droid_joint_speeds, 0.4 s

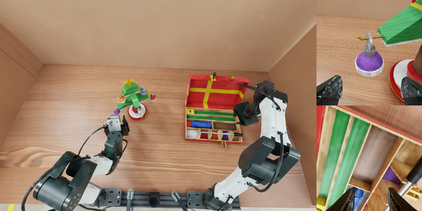R joints -23 114 100 -74 -4 47, 358 -396 128, 6 7 -100, -94 -32 -8, 36. L joints -22 93 13 62 -29 -10, 352 200 111, 95 16 -27, 16 -99 0, 55. Camera 54 -19 862, 45 2 -89, 3 -100 -1

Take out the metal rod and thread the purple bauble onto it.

[-0.35, 0.08, -0.16, -0.04, -0.11, 0.25, 0.61, 0.00, 0.01, 0.00, 0.01, 0.00, 0.00, 0.41]
